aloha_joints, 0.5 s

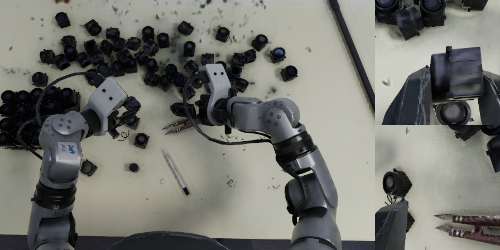R joints -51 -25 23 18 90 62 -17, 326 5 68, 30 67 -68, 32 -74 -59, 66. L joints -25 34 0 -20 5 62 -58, 319 123 85, 51 -56 -65, -73 -68 0, 27. Camera 117 -1 731, 24 0 -97, 2 -100 0
[-0.438, 0.600, -0.004, -0.357, 0.094, 1.083, -1.006, 0.33, -0.888, -0.443, 0.407, 0.308, 1.565, 1.082, -0.296, 0.82]

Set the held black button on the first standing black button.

[-0.438, 0.600, -0.004, -0.357, 0.094, 1.083, -1.006, 0.25, -0.813, -0.449, 0.353, 0.073, 1.655, 1.046, -0.851, 0.83]
